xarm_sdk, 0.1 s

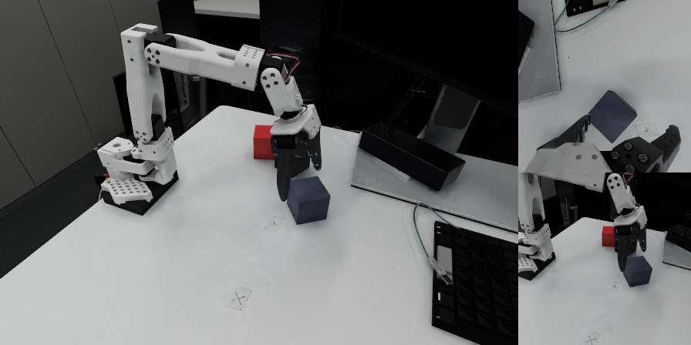R 258 61 78, 40 11 -91, -19 -96 -19, 78. Camera 326 -288 353, -31 72 -62, 92 39 -1
arm.set_servo_cartesian([257.7, 60.6, 78.3, -168.0, -21.1, -15.8])
arm.set_gripper_position(582)

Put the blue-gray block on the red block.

arm.set_servo_cartesian([262.2, 64.6, 77.9, -166.9, -17.4, -22.9])
arm.set_gripper_position(579)
